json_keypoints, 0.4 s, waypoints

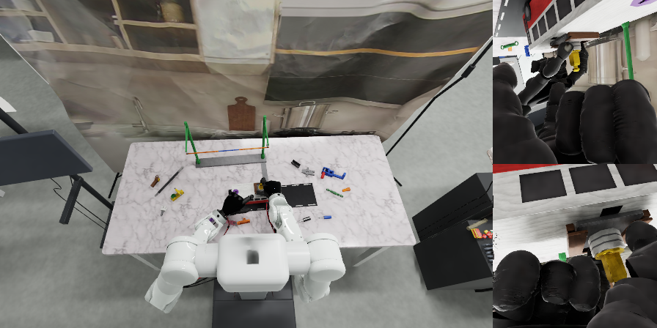R 446 -56 106, 26 71 -66, -92 38 5, 39, tips -7 -135 202, -11 -172 191, -12 -132 120, 20 -127 119, 24 -145 107. L 347 10 145, 12 -79 -60, 83 -25 50, 46, tips -26 129 213, -15 179 199, -15 134 118, 3 130 109, 11 131 104. Camera -185 2 1382, 52 1 -85, -2 -100 -2
{"right": {"points": [415.0, -140.7, 185.5, 473.4, -67.3, 104.9, 418.6, -44.8, 107.6], "thumb": [-6.6, -135.0, 202.3], "index": [-10.9, -172.4, 191.3], "middle": [-11.7, -132.1, 120.2], "ring": [20.0, -127.1, 119.4], "little": [24.1, -144.6, 107.1]}, "left": {"points": [332.6, 105.6, 216.5, 374.7, 2.1, 161.8, 320.0, 18.7, 128.3], "thumb": [-25.8, 129.2, 212.8], "index": [-14.9, 179.5, 198.7], "middle": [-14.8, 134.4, 118.0], "ring": [3.3, 130.2, 109.5], "little": [11.1, 131.3, 104.3]}}

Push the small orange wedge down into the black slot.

{"right": {"points": [424.0, -144.0, 230.2, 483.2, -72.0, 148.3, 424.8, -48.9, 150.6], "thumb": [-6.4, -135.1, 202.2], "index": [-11.6, -173.6, 191.8]}, "left": {"points": [332.6, 105.5, 216.8, 375.7, 1.7, 162.5, 319.0, 18.8, 128.0], "thumb": [-25.6, 129.4, 212.8], "index": [-14.7, 179.2, 198.6]}}
